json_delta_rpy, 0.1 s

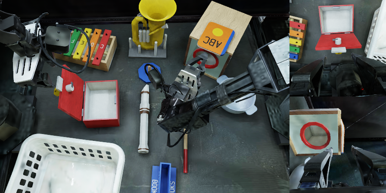R 123 -154 159, 86 -50 1, 0 2 100, 41. L 52 253 219, 2 -27 -96, -100 -4 -1, 55. Camera -296 21 770, 45 -1 -89, -2 -100 -1

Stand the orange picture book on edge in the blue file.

{"right": {"position": {"x": 1.1, "y": -0.7, "z": 0.1}, "grip": 0.67}, "left": {"grip": 0.93}}
